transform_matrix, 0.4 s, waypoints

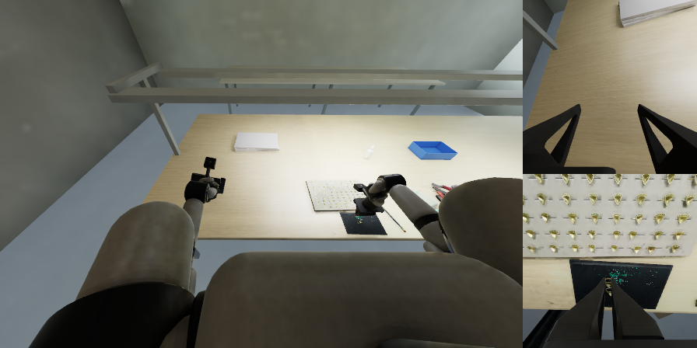R 436 -392 34, 10 1 -100, 3 -100 -1, 8. L 534 292 144, 74 13 -66, -3 -98 -22, 89. Base. Camera 64 63 680, 70 0 -72, 0 -100 1
right matrix: 0.995 0.028 0.096 0.436 0.027 -1.000 0.011 -0.392 0.096 -0.009 -0.995 0.034; gripper: 0.008
left matrix: 0.667 -0.030 0.744 0.534 -0.183 -0.975 0.125 0.292 0.722 -0.220 -0.656 0.144; gripper: 0.089
base: 0.000 0.000 0.000

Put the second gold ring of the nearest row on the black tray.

right matrix: 0.996 0.029 0.090 0.432 0.028 -1.000 0.010 -0.397 0.090 -0.007 -0.996 0.024; gripper: 0.006
left matrix: 0.668 -0.031 0.744 0.535 -0.183 -0.975 0.124 0.293 0.722 -0.219 -0.657 0.144
